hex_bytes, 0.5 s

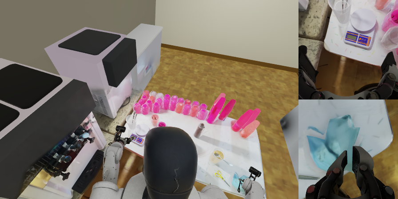R 770 1205 242, 48 83 27, 70 -18 -69, 9. L -183 1014 537, 14 59 80, 98 1 -18, 121. Camera 1285, 1 73 68, 100 -1 0

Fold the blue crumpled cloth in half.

8067737E279E8037B8FFF800800800800800800000
